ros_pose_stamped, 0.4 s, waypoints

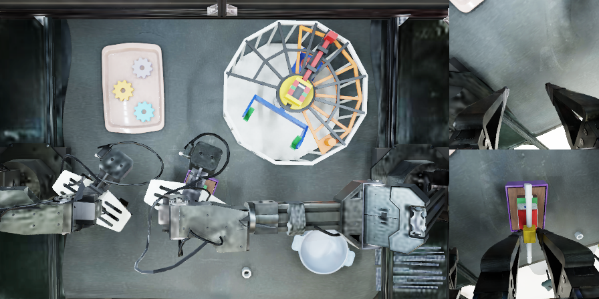R -10 59 191, -2 -1 -100, -35 -94 2, 16. L -10 249 142, 1 1 -100, -56 -83 -1, 49. Camera 113 0 897, -3 -1 -100, 0 -100 1
right_pose: {position: {x: -0.0100, y: 0.0592, z: 0.1914}, orientation: {x: 0.984, y: -0.176, z: -0.011, w: 0.006}}
right_gripper: {position: 0.0156}
left_pose: {position: {x: -0.0096, y: 0.2490, z: 0.1420}, orientation: {x: -0.956, y: 0.293, z: -0.002, w: 0.005}}
left_gripper: {position: 0.0492}

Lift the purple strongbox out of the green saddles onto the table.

right_pose: {position: {x: -0.0230, y: 0.0703, z: 0.1576}, orientation: {x: 0.966, y: -0.258, z: -0.008, w: 0.003}}
right_gripper: {position: 0.0000}
left_pose: {position: {x: -0.0097, y: 0.2491, z: 0.1419}, orientation: {x: -0.956, y: 0.293, z: -0.002, w: 0.005}}
left_gripper: {position: 0.0483}
